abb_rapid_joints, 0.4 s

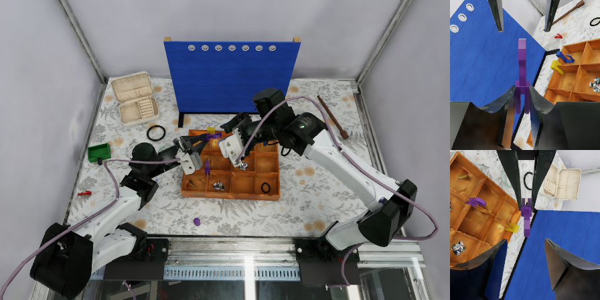R joints 43 85 85 -42 -31 -81, 265 19 295, 13 82 -56, 62 37 69, 48. L joints -26 59 24 38 37 40, 279 85 252, 48 -88 4, -62 -37 -69, 17. Camera -176 25 981, 50 0 -87, 0 -100 0
T_ROB_R: MoveAbsJ [42.6,84.7,84.9,-42.0,-31.2,-80.5], vmax, fine, tool0;
T_ROB_R: g_MoveTo 47.7;
T_ROB_L: MoveAbsJ [-25.9,59.5,24.4,38.3,36.8,40.3], vmax, fine, tool0;
T_ROB_L: g_MoveTo 16.8;

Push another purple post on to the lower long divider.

T_ROB_R: MoveAbsJ [44.4,86.9,84.4,-38.3,-29.7,-79.2], vmax, fine, tool0;
T_ROB_R: g_MoveTo 47.8;
T_ROB_L: g_MoveTo 1.1;
